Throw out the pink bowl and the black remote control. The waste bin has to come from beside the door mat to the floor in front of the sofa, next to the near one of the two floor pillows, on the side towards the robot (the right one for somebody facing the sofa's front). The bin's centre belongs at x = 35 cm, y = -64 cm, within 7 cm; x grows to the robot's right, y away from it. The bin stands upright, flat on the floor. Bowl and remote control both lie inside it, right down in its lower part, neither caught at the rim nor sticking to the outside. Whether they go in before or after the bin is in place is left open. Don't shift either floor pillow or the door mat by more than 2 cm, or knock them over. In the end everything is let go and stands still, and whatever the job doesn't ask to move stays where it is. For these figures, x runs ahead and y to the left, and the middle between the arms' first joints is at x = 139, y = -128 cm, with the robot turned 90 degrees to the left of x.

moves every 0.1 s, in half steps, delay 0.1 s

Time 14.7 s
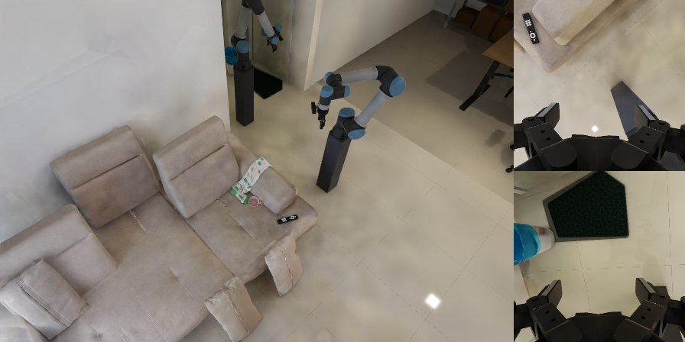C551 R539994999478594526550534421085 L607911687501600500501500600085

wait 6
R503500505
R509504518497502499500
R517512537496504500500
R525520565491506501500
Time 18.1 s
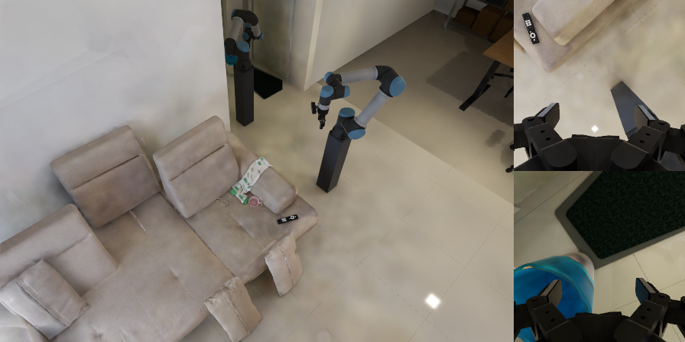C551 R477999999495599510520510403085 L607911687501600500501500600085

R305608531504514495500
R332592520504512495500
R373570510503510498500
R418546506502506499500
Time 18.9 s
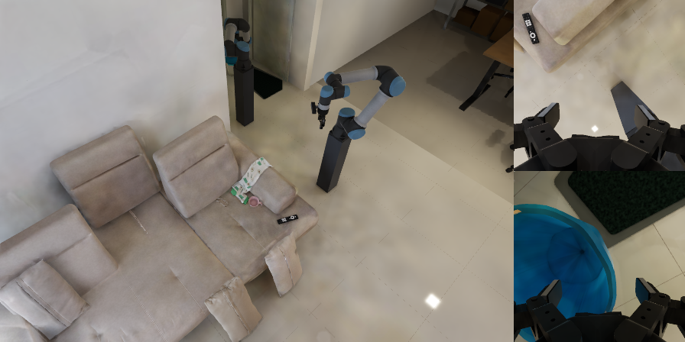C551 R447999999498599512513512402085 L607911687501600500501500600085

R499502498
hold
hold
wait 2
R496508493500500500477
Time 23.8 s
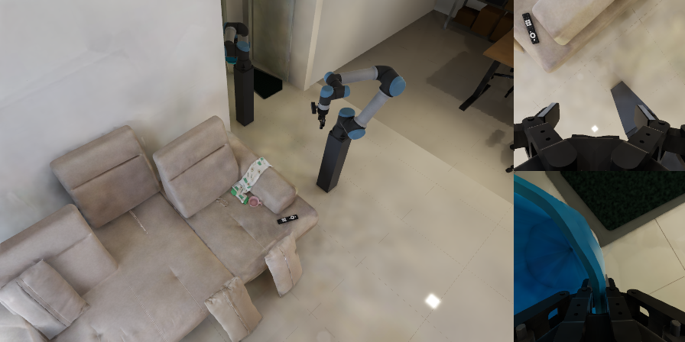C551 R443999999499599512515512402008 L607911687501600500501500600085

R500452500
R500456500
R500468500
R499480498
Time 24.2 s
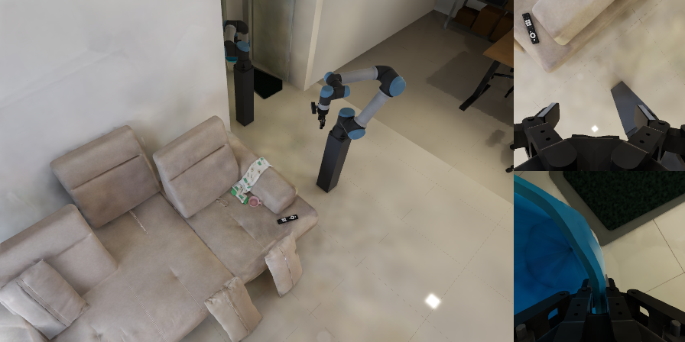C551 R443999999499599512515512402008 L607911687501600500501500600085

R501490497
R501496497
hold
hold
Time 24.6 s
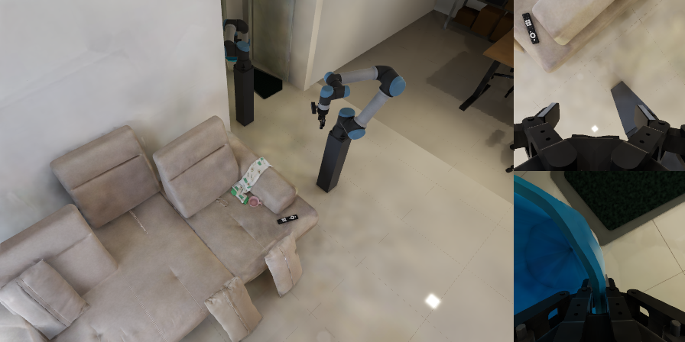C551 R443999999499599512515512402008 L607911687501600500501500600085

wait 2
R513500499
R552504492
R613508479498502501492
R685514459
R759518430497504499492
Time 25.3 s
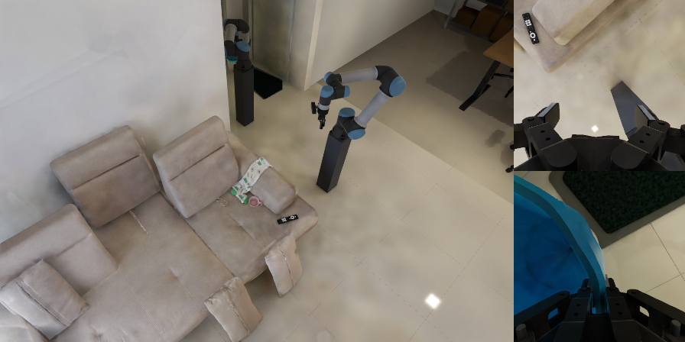C551 R448999999499599512514512402008 L607911687501600500501500600085

R722514438
R765516405497506499492
R697510425
R746510383
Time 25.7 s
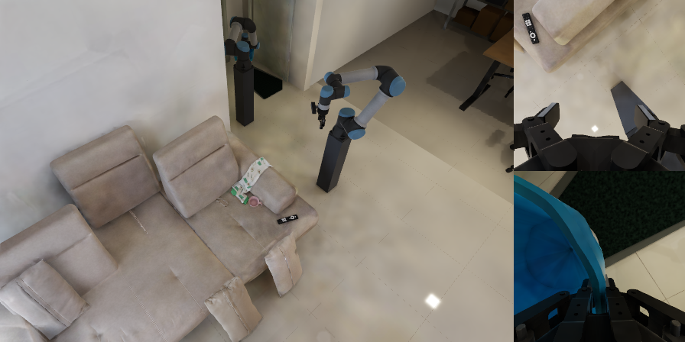C551 R476999999499599511513511401008 L607911687501600500501500600085

R689508406
R740506356498504501492
R686504382
R731500327498506501492
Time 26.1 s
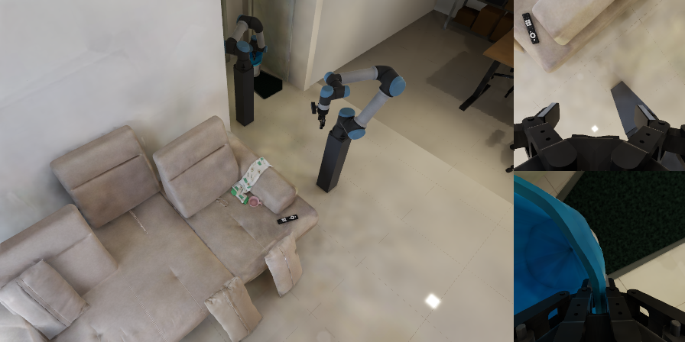C551 R502999999499599510511510401008 L607911687501600500501500600085

R676498360
R714494300500506500492
R660494339
R688486278500506500492
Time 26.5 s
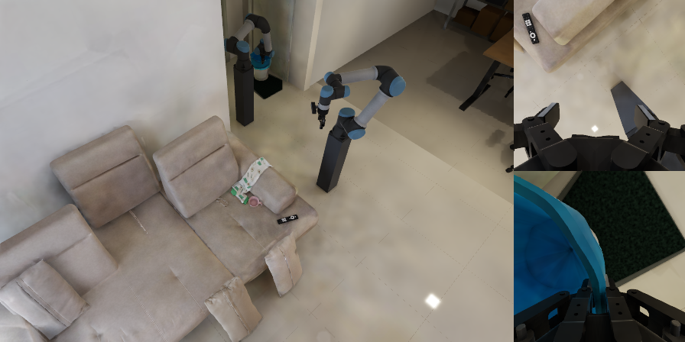C551 R527999999499600510509510401008 L607911687501600500501500600085

R639488324
R654478267500506500492
R613482317
R621472264501506502492
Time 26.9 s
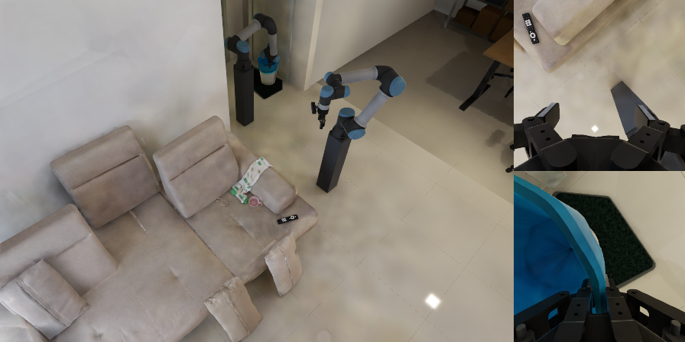C551 R546999999499600509507509401008 L607911687501600500501500600085

R587476318
R586464268501506502492
R576452234501508502492
R556458281
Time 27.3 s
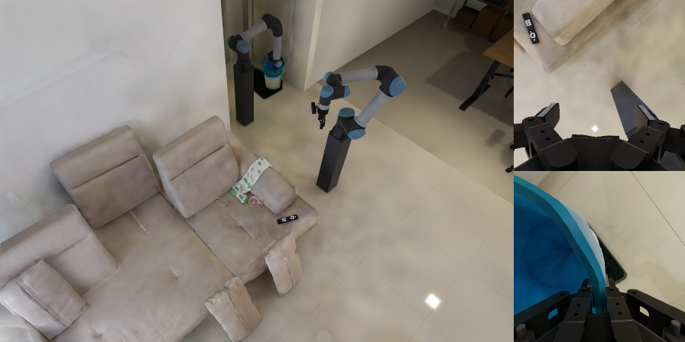C551 R558999999499600510504510401008 L607911687501600500501500600085

R541448261503506501492
R519440261503506501492
R503432258503506501492
R487428270504506500492
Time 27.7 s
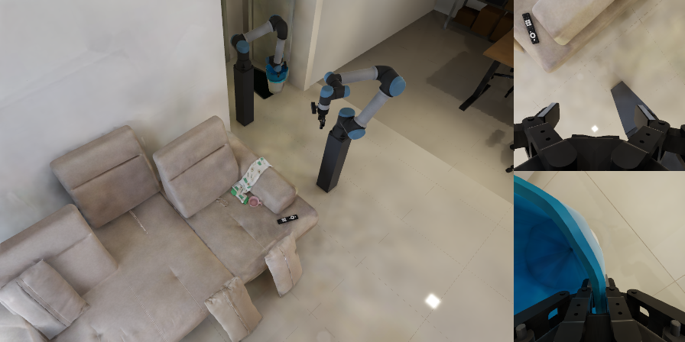C551 R564999999499599510501510401008 L607911687501600500501500600085

R478432300503506498492
R473440341503506498492
R477456387
R482470428
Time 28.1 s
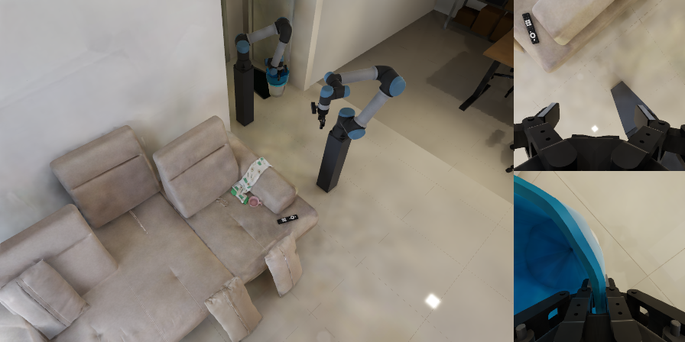C551 R563999999500599512499512401008 L607911687501600500501500600085

R488484460
R494492480
R496498491
R498500497
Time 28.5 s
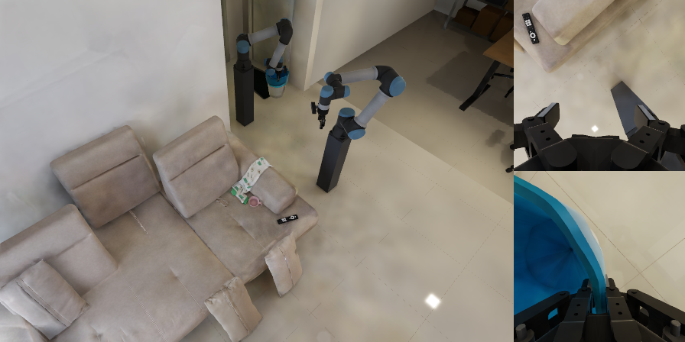C551 R561999999501599512498512401008 L607911687501600500501500600085

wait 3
R507504493501504502492
R531514475499514503492
R567528442499532503492
R611544399497556502492
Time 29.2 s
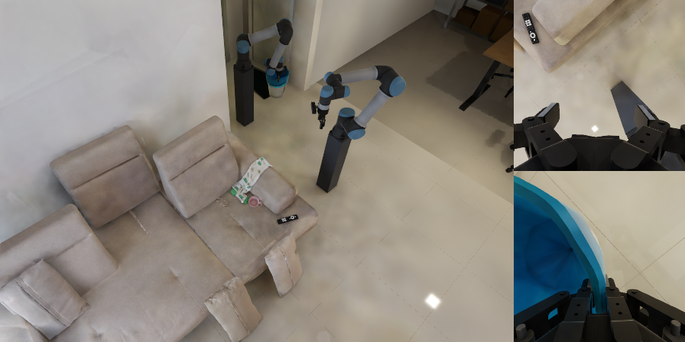C551 R562999999501599512496512401008 L607911687501600500501500600085

R652560349497578502492
R685574289497602502492
R650562320497584502492
R661566270497600502492
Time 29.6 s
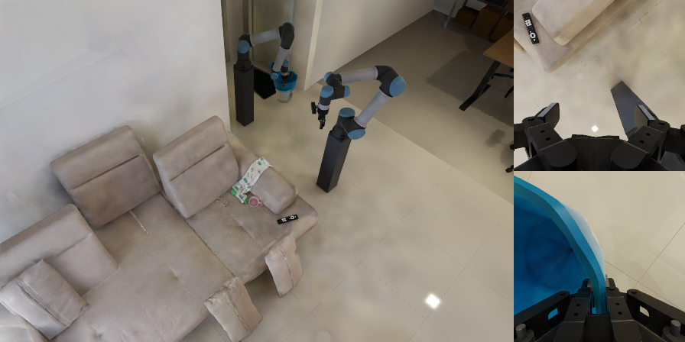C551 R579999995503599511468511406008 L607911687501600500501500600085

R613548322498574501492
R625556259498594501492
R591544310498572501492
R601552232499596503492
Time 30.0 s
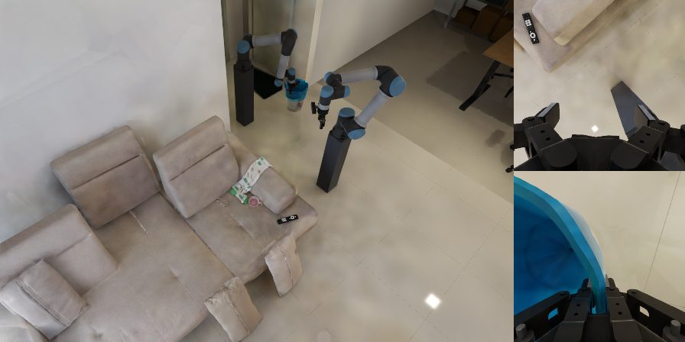C551 R596999971507599508437511423008 L607911687501600500501500600085

R573540289499574503492
R573546205499598503492
R551536267498576501492
R539540182498600501492
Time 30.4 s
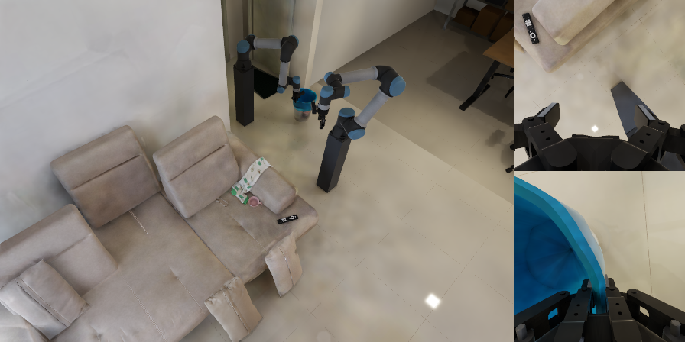C551 R606999942508599505414510450008 L607911687501600500501500600085

R522530250498578501492
R500532169500602500492
R491524244500580500492
R460526169500602500492
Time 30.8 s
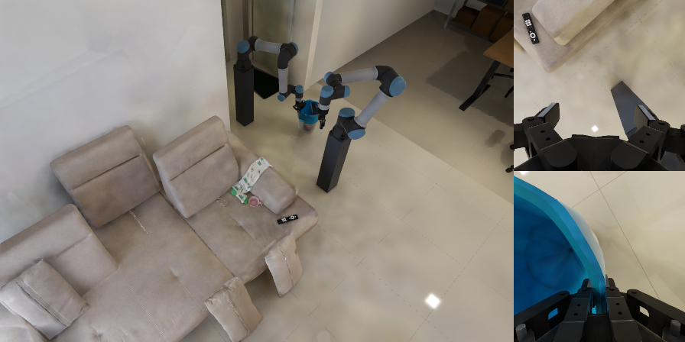C551 R610999908510600501402510484008 L607911687501600500501500600085

R461520244500578500492
R423518178500598500492
R431514254500574500492
R391510199500592500492
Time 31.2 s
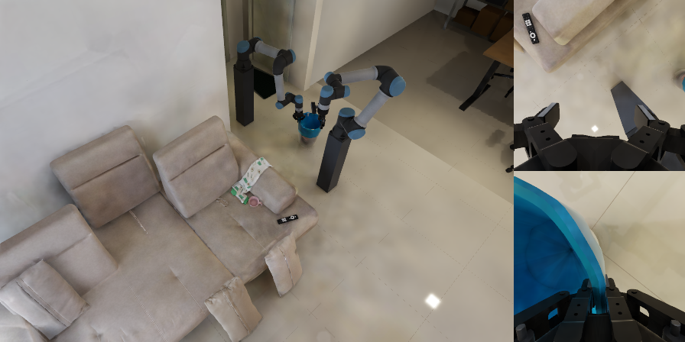C551 R606999873510599498403510521008 L607911687501600500501500600085

R410508272500570500492
R367506229500586500492
R393504295500566500492
R357500264499576498492
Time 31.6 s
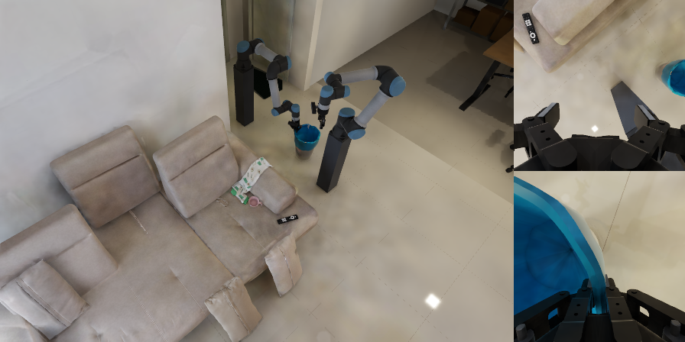C551 R594999841509599494415511552008 L607911687501600500501500600085

R387500325500558500492
R358498306499566498492
R344496308499568498492
R344496318499566498492
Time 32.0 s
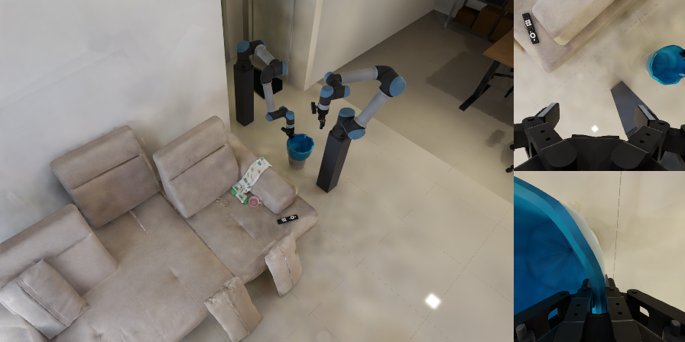C551 R579999817508599492432511573008 L607911687501600500501500600085

R367496353500554500492
R405498402500538500492
R441500443500522500492
R470502472498512501492
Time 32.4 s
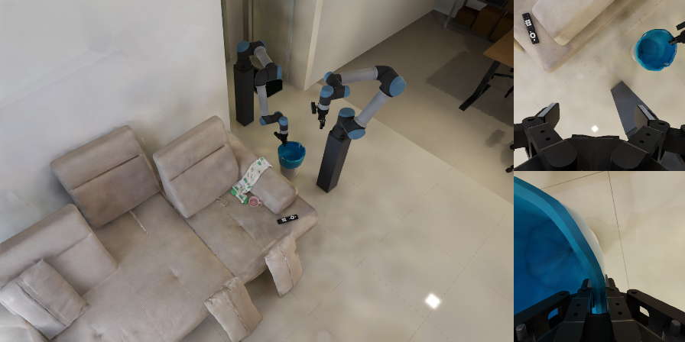C551 R563999798506599490451512586008 L607911687501600500501500600085

R485504488
R494504494
R498504497
hold
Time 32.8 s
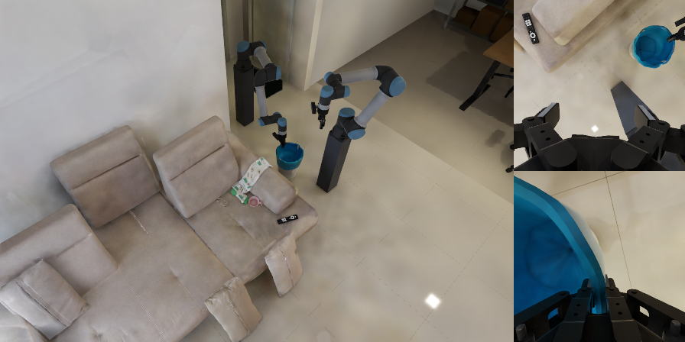C551 R561999796506599489454512588008 L607911687501600500501500600085

hold
hold
hold
hold
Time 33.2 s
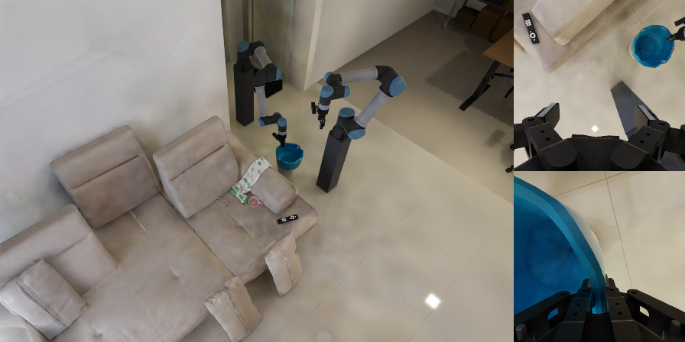C551 R560999796505599489455512588008 L607911687501600500501500600085

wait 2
R501510502
R501520502
R501532502
R501538502
R501538502
R501534502
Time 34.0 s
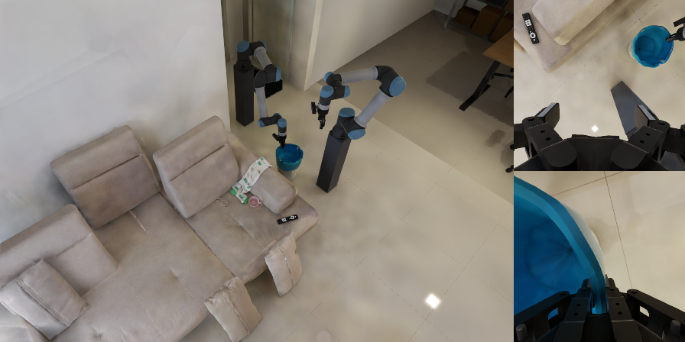C551 R560999796505599489455512588008 L607911687501600500501500600085

R503528501
R503524501
R503520501
R503518501
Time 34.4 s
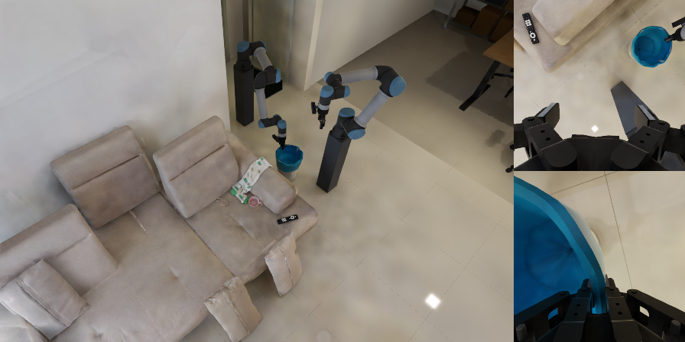C551 R560999796505599489455512588008 L607911687501600500501500600085

R501514502
R501510502
R501506502502500499540
R501504502502500499540
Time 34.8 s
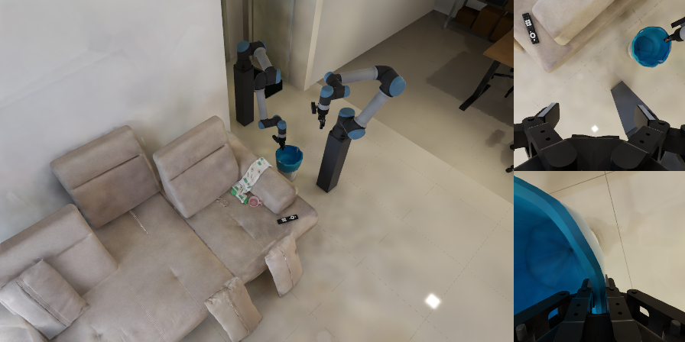C551 R560999796505599489455513588008 L607911687501600500501500600085

R501502502502500499540
R500502500500500500540
R498502501501500502528
R498502501501500502514
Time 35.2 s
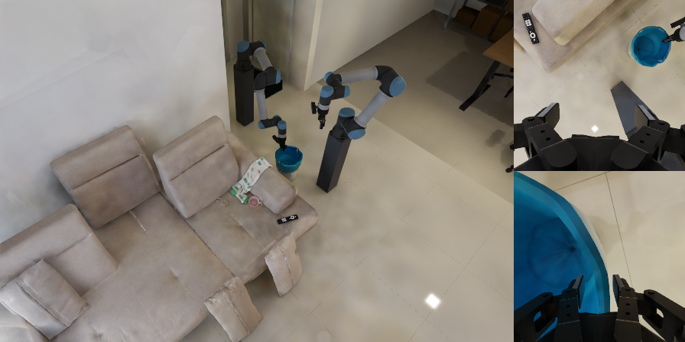C551 R561999796506599489455513588041 L607911687501600500501500600085

hold
hold
hold
hold
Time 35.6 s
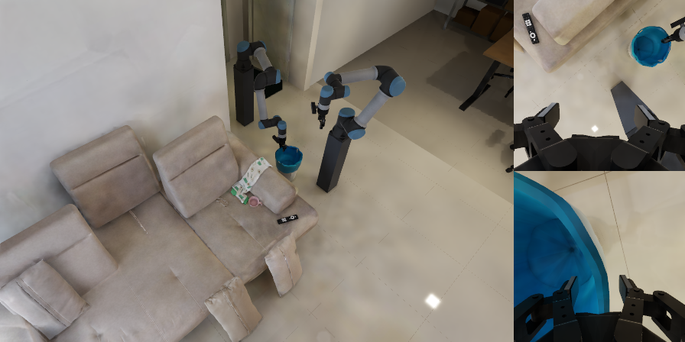C551 R560999796505599489455512588048 L607911687501600500501500600085

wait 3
R501488502
R499476503
R498464504
R499452503
R500456500
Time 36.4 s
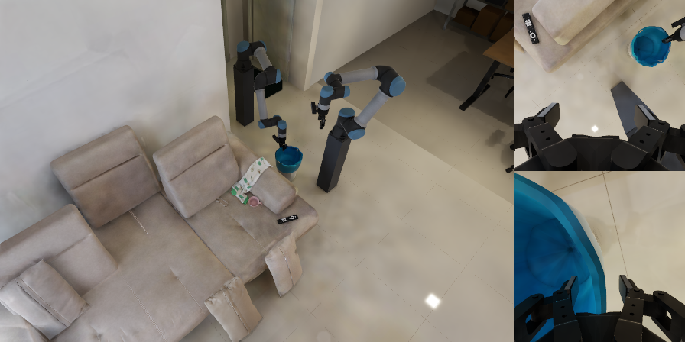C551 R560999797505599490454511588048 L607911687501600500501500600085

R499454498
R499452498
R499448498
R497444499
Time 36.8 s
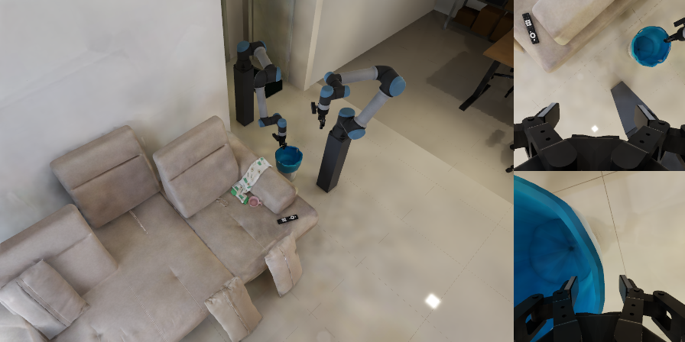C551 R560999797505599490454511588048 L607911687501600500501500600085

R499452498
R499464498
R500474496
R500482496
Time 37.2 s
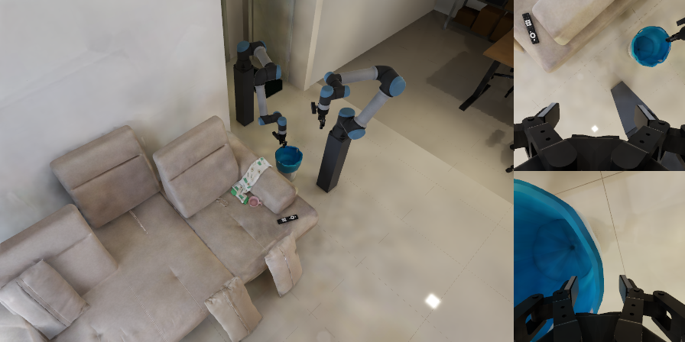C551 R560999798505599490454511588048 L607911687501600500501500600085

R500486496
R501488494
R501490494
R500494496
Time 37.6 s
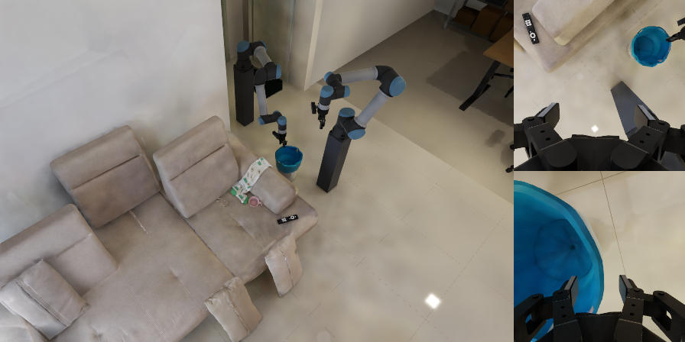C551 R560999798505599490454511588048 L607911687501600500501500600085

R500496496
hold
hold
hold
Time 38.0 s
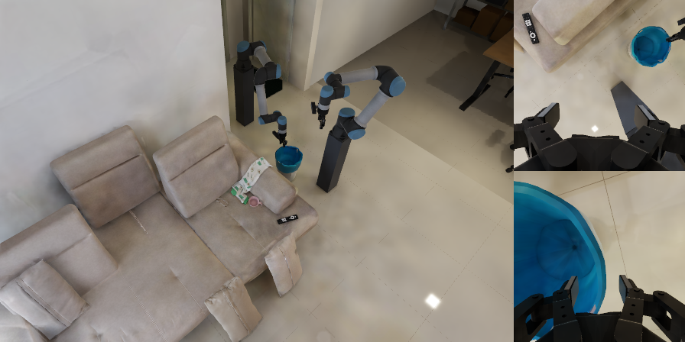C551 R560999797505599489454512588048 L607911687501600500501500600085

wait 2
R496500505
R492492517
R483480537503498501500
R474464562
R462446589505498504500
R450430618507498503500
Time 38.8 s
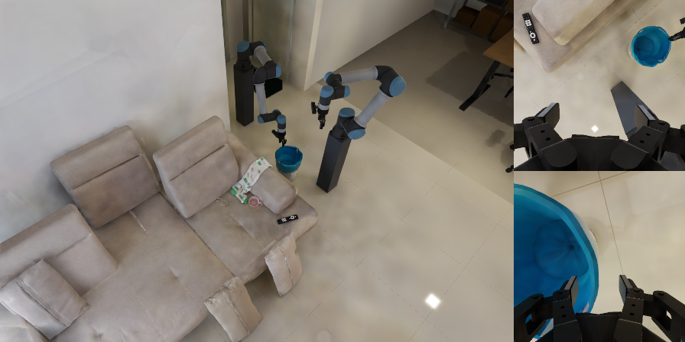C551 R558999801505599490454511588048 L607911687501600500501500600085

R441414645508498505500
R432402668508498505500
R426392688509496506500
R422384703509496506500
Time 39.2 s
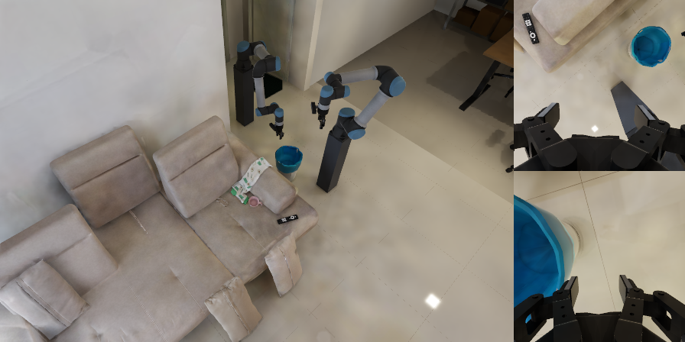C551 R552999816504600493453508588048 L607911687501600500501500600085

R422382710509496506500
R423384712508498505500
R428390702508498505500
R436402684508498505500
